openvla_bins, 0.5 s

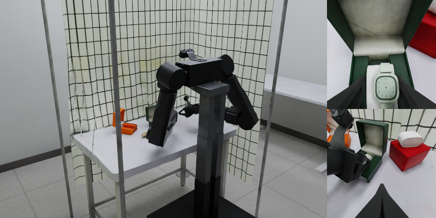R 116 29 2014, -79 22 57, 50 -29 82, 0. L -32 89 2040, -39 37 84, 86 -18 47, 51. Camera 834, 0 -94 -34

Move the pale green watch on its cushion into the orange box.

128 128 128 128 128 128 0 126 127 128 129 126 128 86
